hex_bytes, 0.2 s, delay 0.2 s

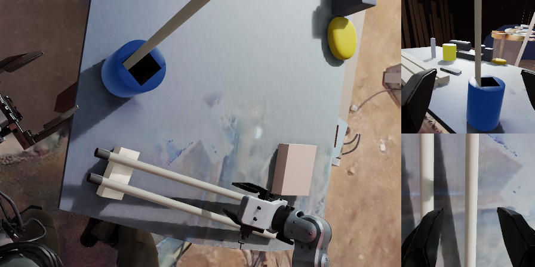R 421 710 -119, -40 88 25, 33 -12 94, 49. L 69 596 75, 83 -21 52, 52 -4 -85, 81. Camera 789, 44 90 1, 90 -44 0

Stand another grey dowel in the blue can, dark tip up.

8037F690A7EC8018006B3800800800800800800000
